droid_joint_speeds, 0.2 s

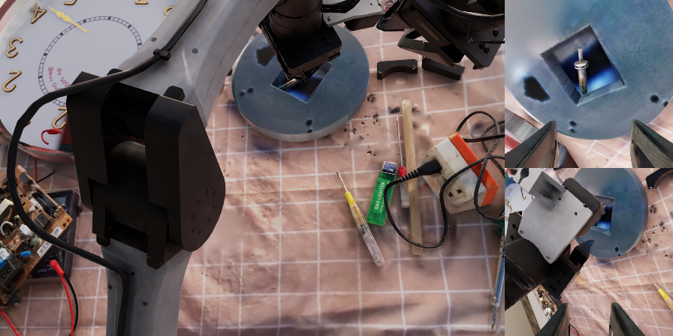R joints 14 94 86 -48 -27 53, 382 -54 224, 37 56 -74, -37 -65 -67, 27. L joints -24 134 127 -77 -11 41, 451 63 103, 17 12 -98, -89 -41 -21, 48. Camera 16 -12 692, 43 19 -88, 2 -98 -21

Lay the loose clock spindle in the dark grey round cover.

[0.00, 0.00, 0.00, 0.00, 0.00, 0.00, 0.72, 0.00, -0.01, -0.02, 0.01, 0.00, -0.01, 0.50]
